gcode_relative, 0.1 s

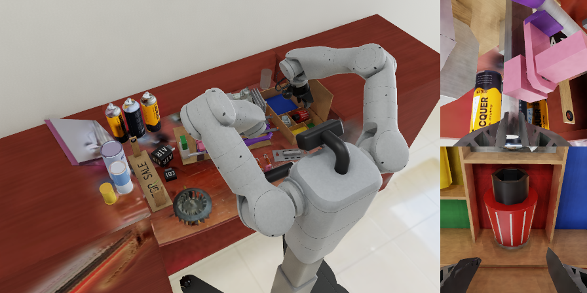R 486 -342 100, -1 -34 -94, 100 -2 0, 53. L 493 151 169, 66 41 -63, -54 84 -2, 11. Camera -363 525 1178, 57 -31 -76, -48 -88 0

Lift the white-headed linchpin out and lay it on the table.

T1 G91 G1 X0.0 Y0.0 Z0.0 A0.0 B0.0 C0.0 S52.9
T2 G91 G1 X-1.0 Y0.1 Z12.2 A0.0 B0.0 C0.0 S0.0
